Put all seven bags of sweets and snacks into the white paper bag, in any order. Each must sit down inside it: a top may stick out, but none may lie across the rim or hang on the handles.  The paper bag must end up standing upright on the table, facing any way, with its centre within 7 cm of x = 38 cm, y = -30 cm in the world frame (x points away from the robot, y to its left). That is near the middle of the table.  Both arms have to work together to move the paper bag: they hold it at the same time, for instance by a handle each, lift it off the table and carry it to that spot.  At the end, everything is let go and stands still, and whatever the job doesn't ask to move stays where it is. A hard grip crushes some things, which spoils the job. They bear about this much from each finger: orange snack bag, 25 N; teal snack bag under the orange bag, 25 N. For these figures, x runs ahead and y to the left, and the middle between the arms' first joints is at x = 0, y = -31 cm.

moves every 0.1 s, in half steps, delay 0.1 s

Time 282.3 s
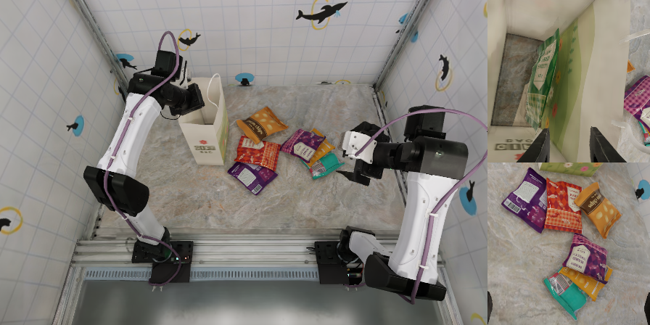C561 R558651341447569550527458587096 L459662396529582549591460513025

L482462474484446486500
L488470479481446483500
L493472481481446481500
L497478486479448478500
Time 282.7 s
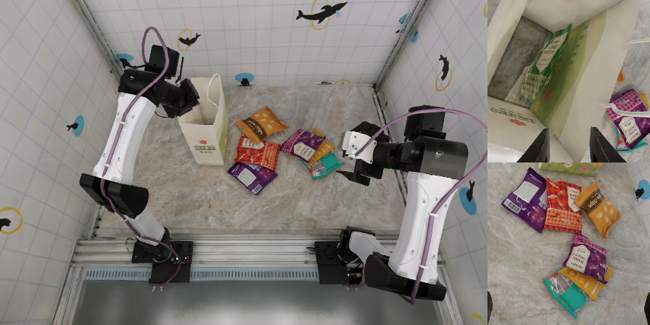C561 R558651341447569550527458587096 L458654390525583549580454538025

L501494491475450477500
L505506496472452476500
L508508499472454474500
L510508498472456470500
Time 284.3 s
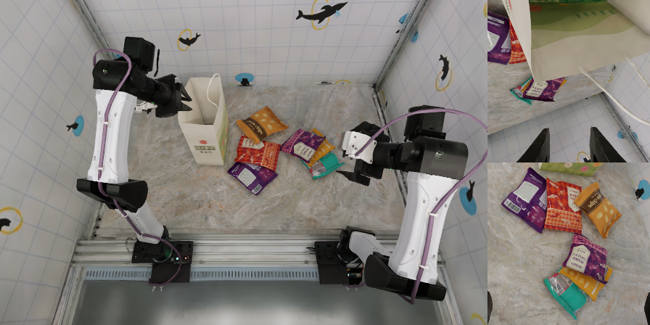C561 R558651341447569550527458587096 L457646382550579535491464593025

L496476495474468456500
L501484496480478469500
L503492497486488479500
L504498499491494488500
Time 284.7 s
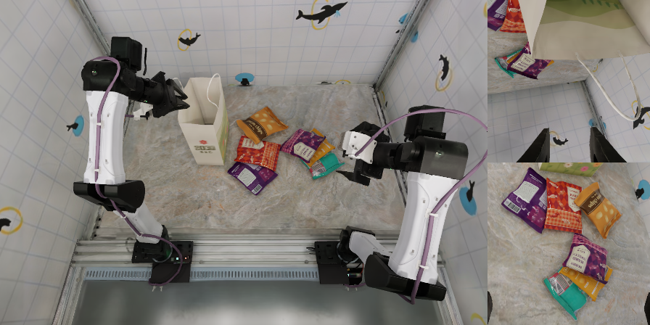C561 R558651341447569550527458587096 L457643381558574535475475593025

L501502502495498493500
L499504503
L497504503
L498502505
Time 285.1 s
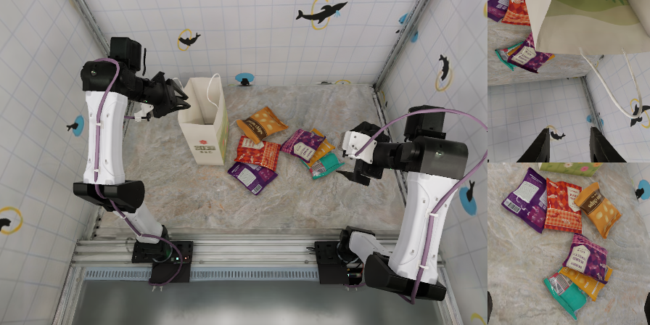C561 R558651341447569550527458587096 L457643381559573534473478594025

L499500504
hold
hold
hold
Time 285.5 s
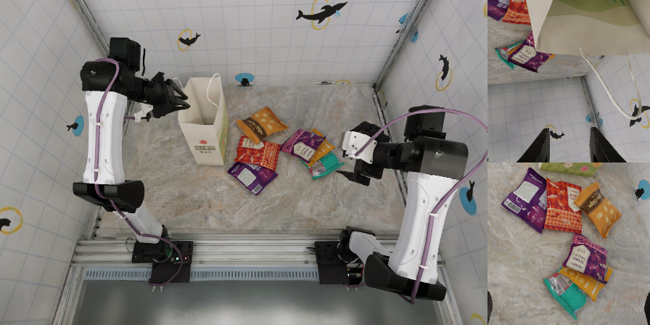C561 R558651341447569550527458587096 L457643381560573534473478594025

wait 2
L500506500509510512515
L501510497516520522515
L502514495524528532507
L499518492529532539500
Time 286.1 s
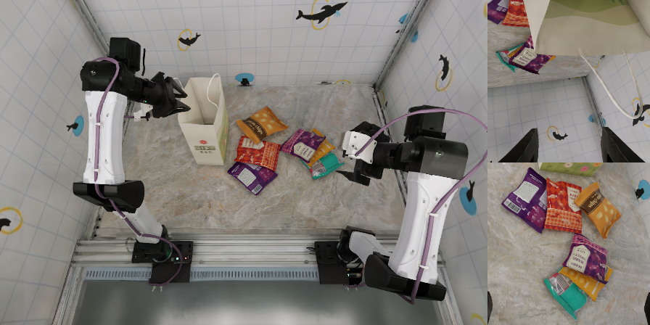C561 R558651341447569550527458587096 L456644381558574534479473594040

L500518489532536542500
L497512492535538543500
L494506496537538544500
L496504499537540544500
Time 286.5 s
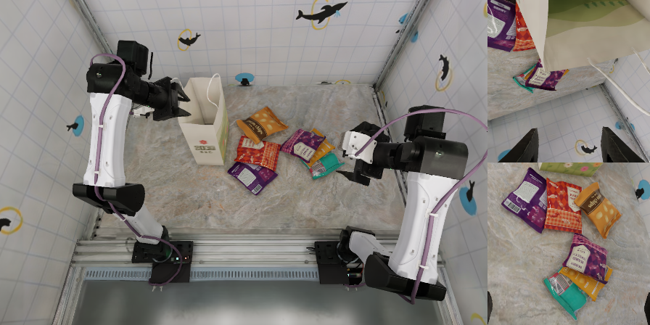C561 R558651341447569550527458587096 L457647379551579534500461592040

L494506500537540544500
L494504500537540544500
L492504501538540546500
L492498503538540546500
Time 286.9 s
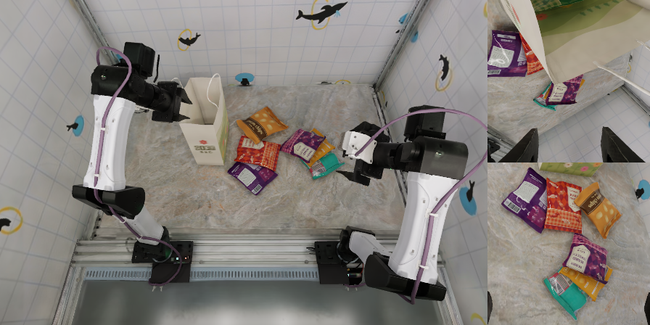C561 R558651341447569550527458587096 L457648377544583535525451584040

L493498505538540546500
L492496507538540546500
L491496510536540547500
L491492510538540546500
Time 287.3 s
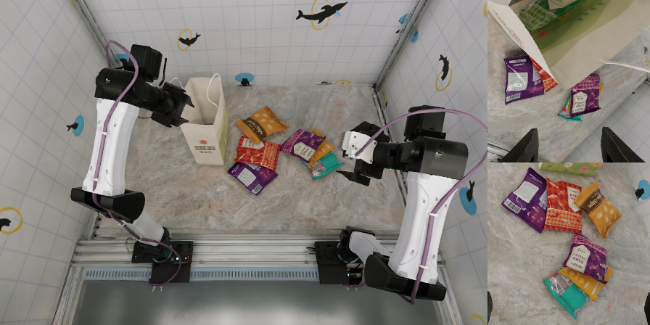C561 R558651341447569550527458587096 L457649376536585538549448570040

L491490512538538546500
L491488510538540546500
L491484512538540546500
L490484514536538547500
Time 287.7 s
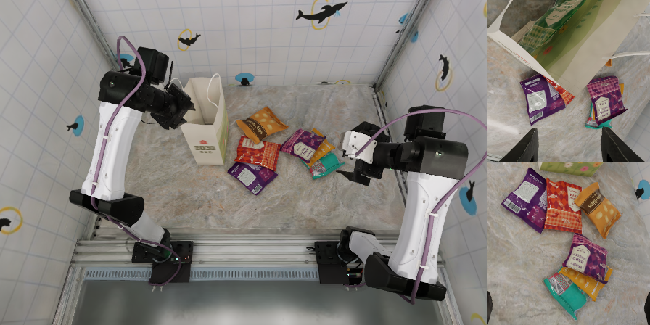C561 R558651341447569550527458587095 L457649375529586543570451552040

L493482515536538547500
L493482515536538547500
L490480514536540547500
L490478514536540547500
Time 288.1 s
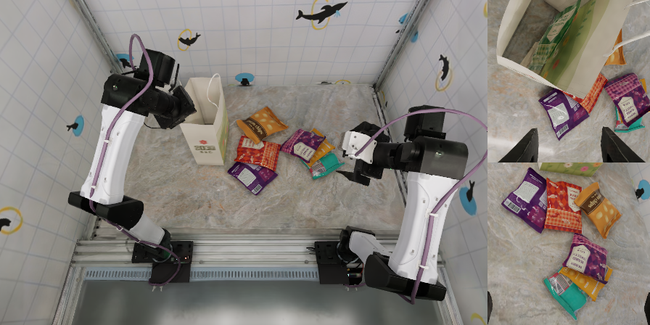C561 R558651341447569550527458587095 L457648375522585548586460532040

L491474516536538547500
L495472517536538547500
L496472518536538547500
L494472519536538547500
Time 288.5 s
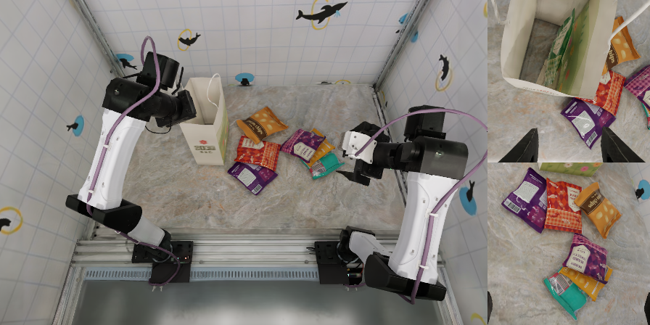C561 R558651341447569550527458587095 L457647375516583554596475510040

L494470519536538547500
L496466518538538546500
L496468518532526535500
L496472518524516525500
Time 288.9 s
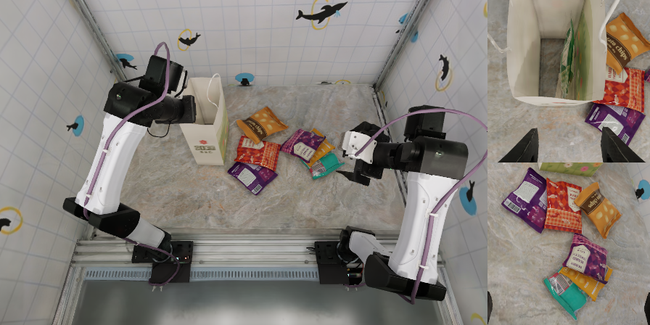C561 R558651341447569550527458587095 L457645375513579560599492489040

L496476518519506517500
L497480516517504511500
L499480515515502507500
L501480515515502505500
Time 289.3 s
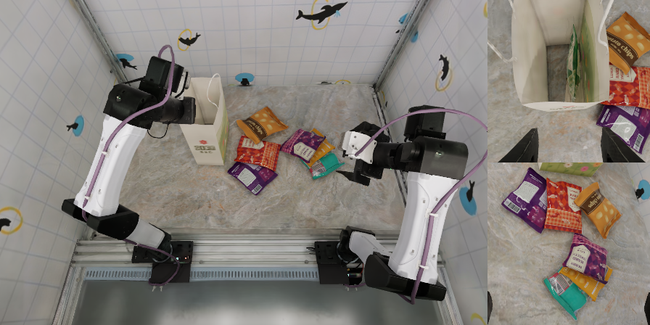C561 R558651341447569550527458587095 L456645376511578562599497486040

L500482513512500504500
L499486509508500504500
L499490504
L498492501
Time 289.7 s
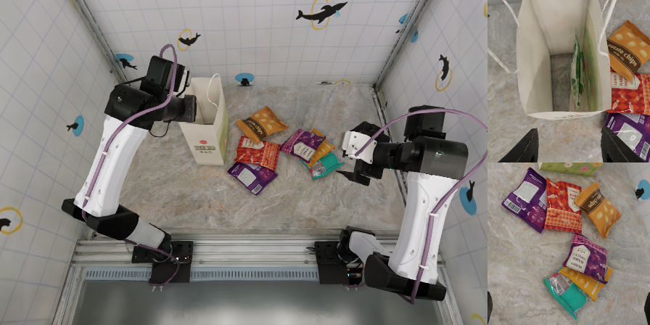C561 R558651341447569550527458587095 L456643378509575565599501486040

L500494500
L502494499
L502494499
L502494499
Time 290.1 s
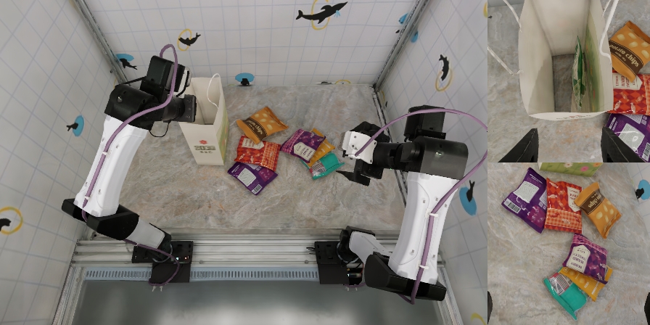C561 R558651341447569550527458587095 L456643378509575565599501486040

L502496499
hold
hold
hold
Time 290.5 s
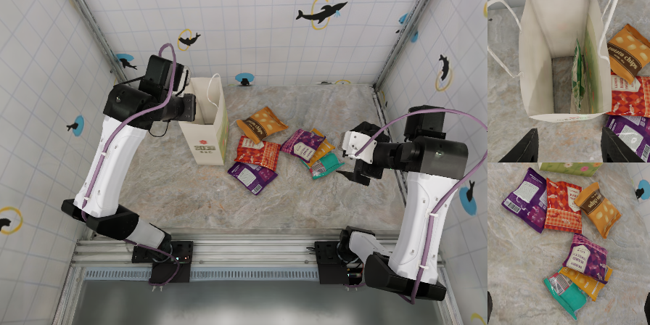C561 R558651341447569550527458587095 L456642378509574566599500486040

L518526491500504511500
L536548483501508521500
L543562478501510527500
L537568480503506533500
L531566487508504533500
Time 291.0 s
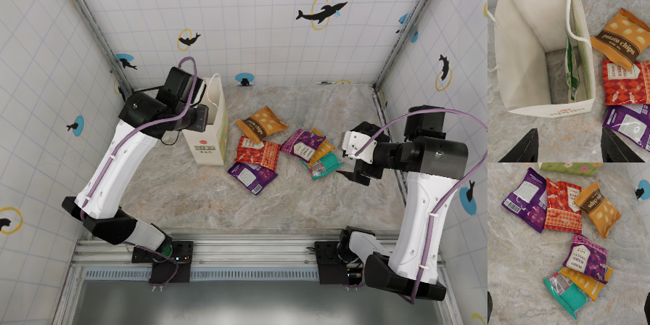C561 R558651341447569550527458587095 L464650373507576565596512476040

L529564485510502533500
L527564486512502532500
L527564486512502532500
L526564484512502532500
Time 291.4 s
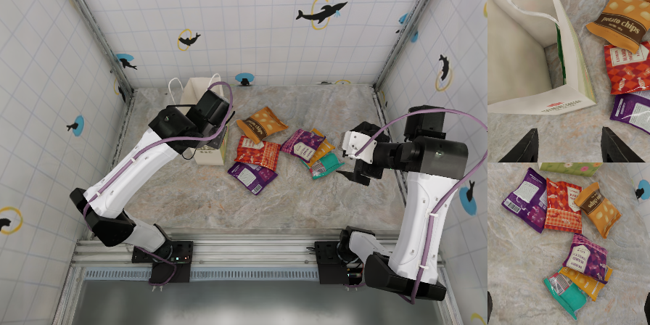C561 R558651341447569550527458587095 L472660369499574567591529469040

L526568484512502532506
L529576485510502535506
L529582487509502537500
L531588487510502539500
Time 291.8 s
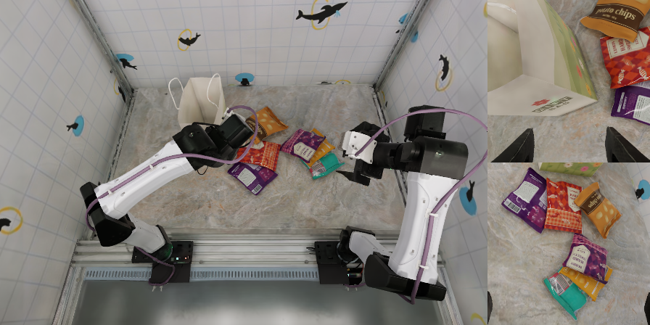C561 R558651341447569550527458587095 L480668364494570571583542465045

L531592485510502541500
L526588484510504539500
L526588482510504541500
L524588483510504541500
